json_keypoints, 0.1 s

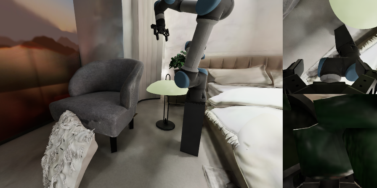R 215 -1037 594, 22 -31 -93, -90 -42 -8, 14. L 302 222 869, -21 14 -97, -54 -84 0, 85. Camera -26 1219 664, 45 -86 -24, -88 -47 0
{"right": {"points": [188.2, -1000.0, 704.7, 230.4, -1029.6, 595.0, 199.6, -1044.0, 592.3]}, "left": {"points": [327.3, 205.6, 984.7, 273.5, 178.4, 868.5, 330.2, 266.5, 868.8]}}

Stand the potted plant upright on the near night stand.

{"right": {"points": [184.1, -1002.5, 697.5, 221.8, -1033.7, 587.4, 203.8, -1042.2, 585.5]}, "left": {"points": [327.4, 205.5, 984.6, 273.5, 178.4, 868.5, 330.1, 266.5, 868.8]}}
